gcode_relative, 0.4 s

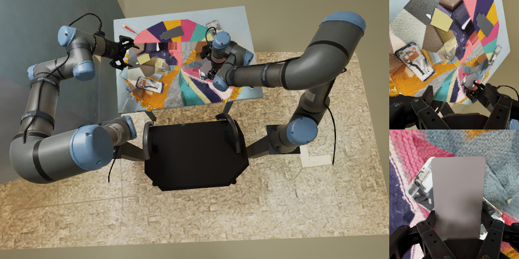R 397 -134 6, -1 0 -100, 78 -63 0, 79. L 388 274 217, 20 -58 -79, 68 -50 54, 87. Camera -178 -7 1118, 22 0 -98, -3 -100 -1

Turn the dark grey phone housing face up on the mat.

T1 G91 G1 X0.4 Y15.3 Z19.5 A-0.1 B0.0 C0.1 S71.2
T2 G91 G1 X0.3 Y-17.7 Z-15.0 A-4.5 B2.5 C2.9 S87.5
